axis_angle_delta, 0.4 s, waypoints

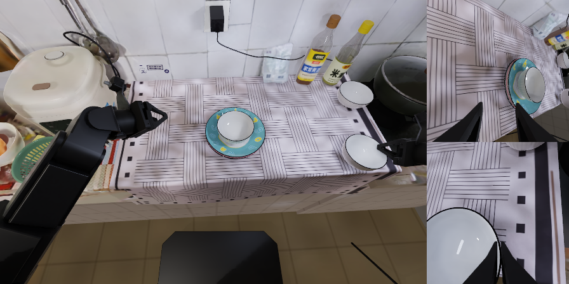R 482 -477 67, 59 22 -78, 14 -98 -17, 4. L 525 175 159, 56 -53 -63, -5 -79 61, 38. Base. Camera 219 27 572, 49 0 -87, 0 -100 -1

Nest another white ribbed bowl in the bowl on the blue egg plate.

right position: 2.3 8.8 5.8; rotation: -0.96 -0.20 -0.19 1.3; gripper: 0.0
left position: 0.0 0.0 0.0; gripper: 4.0
base: 0.0 0.0 0.0
